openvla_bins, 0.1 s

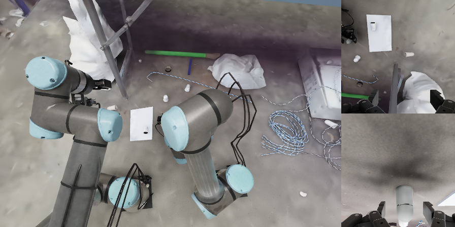R -12 6 1097, -7 -37 93, -99 11 -4, 67. L -298 -103 720, -4 -3 100, -100 9 -4, 88. Camera 1007, -2 -47 -88

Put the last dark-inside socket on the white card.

128 128 129 128 128 128 192 128 128 128 128 128 128 255
